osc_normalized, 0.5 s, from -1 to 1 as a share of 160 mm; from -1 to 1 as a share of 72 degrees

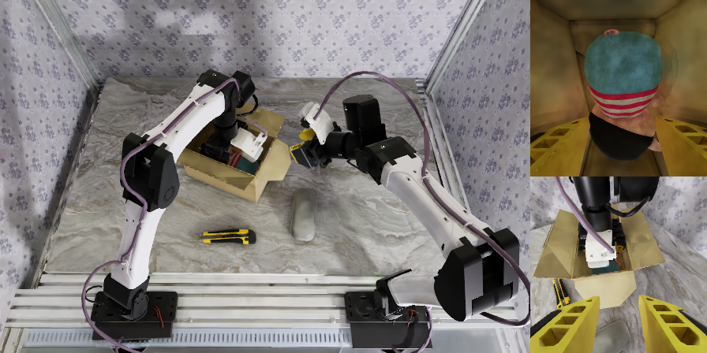R 324 -88 245, 45 71 -55, 84 -54 -1, 40. L 380 90 120, -2 1 -100, -91 41 2, 67. Camera -164 -9 923, 51 0 -86, 0 -100 0

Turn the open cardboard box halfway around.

[0.000, 0.000, 0.000, 0.000, 0.000, 0.000, 0.14, 0.019, 0.000, -0.001, 0.001, 0.006, 0.480, -0.62]
